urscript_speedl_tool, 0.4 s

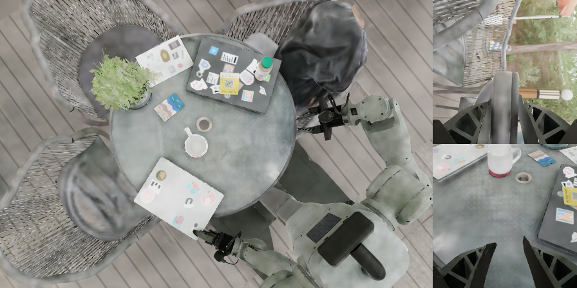R 300 1042 134, -73 67 -10, -13 0 99, 35. L -86 1209 -295, -94 7 33, -7 -100 2, 23. Camera 1230, 0 100 6, 100 0 0

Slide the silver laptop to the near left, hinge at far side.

speedl(in_tool([0.000, 0.000, 0.000, 0.00, 0.00, 0.00]), a=5) # right
rq_move(145) # right
speedl(in_tool([-0.076, -0.007, -0.107, 0.00, 0.02, 0.00]), a=5) # left
rq_move(241) # left
